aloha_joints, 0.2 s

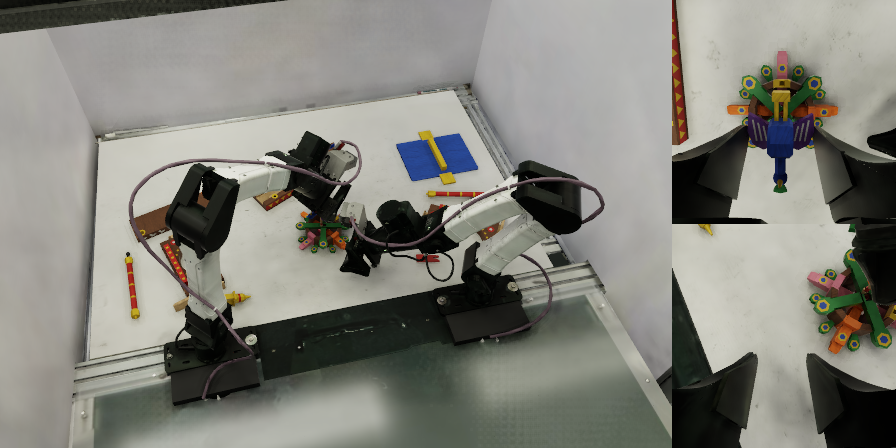R joints 63 66 16 20 -1 -1, 139 -29 72, 38 78 -50, 90 -44 0, 50. L joints -47 99 69 -25 5 9, 274 -2 99, 32 -47 -82, -84 -55 -1, 65. Camera -595 162 1148, 61 -14 -78, -22 -98 0
[-0.825, 1.727, 1.199, -0.442, 0.095, 0.152, 0.76, 1.098, 1.149, 0.281, 0.349, -0.023, -0.009, 0.58]

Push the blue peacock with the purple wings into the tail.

[-0.823, 1.733, 1.209, -0.427, 0.100, 0.150, 0.28, 1.098, 1.149, 0.281, 0.349, -0.023, -0.009, 0.59]
